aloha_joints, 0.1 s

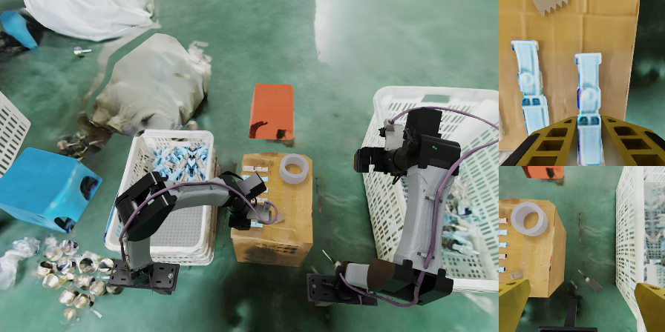R joints -12 77 97 -83 -5 -10, 275 -354 610, 46 0 -89, 0 -100 -1, 94. L joints -54 108 67 -40 9 35, 190 3 328, -4 -22 -98, -100 0 4, 18. Camera -152 -22 1252, 52 2 -85, 7 -100 1
[-0.945, 1.883, 1.171, -0.706, 0.163, 0.613, 0.19, -0.208, 1.346, 1.693, -1.452, -0.095, -0.181, 1.00]

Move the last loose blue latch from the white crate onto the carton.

[-0.952, 1.903, 1.174, -0.634, 0.145, 0.601, 0.00, -0.208, 1.346, 1.693, -1.452, -0.095, -0.181, 1.00]
